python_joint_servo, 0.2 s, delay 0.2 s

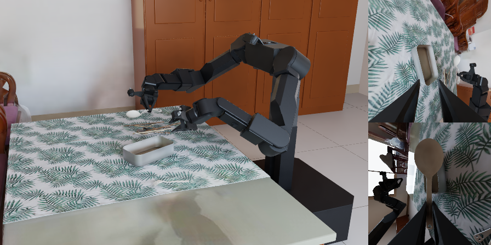R joints -48 33 42 -78 -105 -15 63, 545 -131 163, 21 82 -53, 16 -56 -81, 11. L joints 34 -30 -22 102 82 44 -56, 532 173 184, 59 -58 -56, 4 -67 74, 37. Camera 1042 1681 782, -33 -88 -34, -94 35 0
right.servo_j([-0.842, 0.578, 0.727, -1.365, -1.831, -0.261, 1.105])
right.gripper.move(0.011)
left.servo_j([0.602, -0.521, -0.382, 1.782, 1.429, 0.770, -0.980])
left.gripper.move(0.037)

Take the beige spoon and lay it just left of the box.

right.servo_j([-0.746, 0.460, 0.626, -1.398, -2.002, -0.295, 1.029])
right.gripper.move(0.000)
left.servo_j([0.489, -0.329, -0.232, 1.780, 1.549, 0.717, -0.871])
left.gripper.move(0.038)
